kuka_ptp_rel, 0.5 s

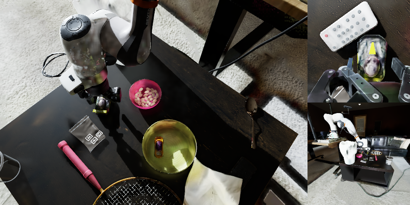R joints -20 94 16 -60 -37 154 -31, 647 -77 21, 5 -3 -100, -68 73 -5, 75. Camera 731 295 682, -30 -33 -89, -74 67 0

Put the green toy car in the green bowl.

PTP_REL {A1 -0.22, A2 0.13, A3 0.32, A4 0.20, A5 0.26, A6 -0.18, A7 -0.70}
GRIP(74.4)
